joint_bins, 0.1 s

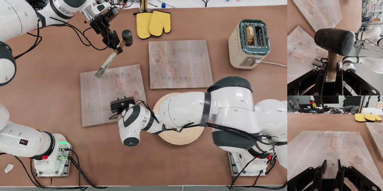R joints 83 44 -4 -100 -83 135 135, 259 151 39, 78 21 -59, 26 -97 -1, 38. L joints -15 19 -9 -101 -43 92 27, 420 136 294, -59 -54 -60, -34 -52 79, 26. Camera -97 -4 1034, 36 3 -93, -1 -100 -3

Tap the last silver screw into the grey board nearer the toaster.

128 128 128 128 128 128 128 109 128 128 128 128 128 128 128 1
